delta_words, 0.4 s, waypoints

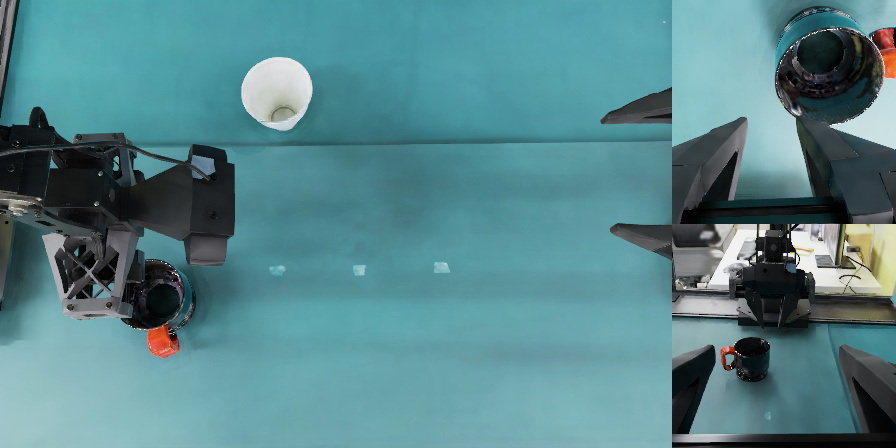R 182 370 135, -100 -1 2, 2 -5 100, 68. L -202 559 132, -1 100 0, 5 0 -100, 26. Camera 679, -1 96 26, 100 1 0

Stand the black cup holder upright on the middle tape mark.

R right 0 L right 1 down 60 near 2 tipaway 0 close 1
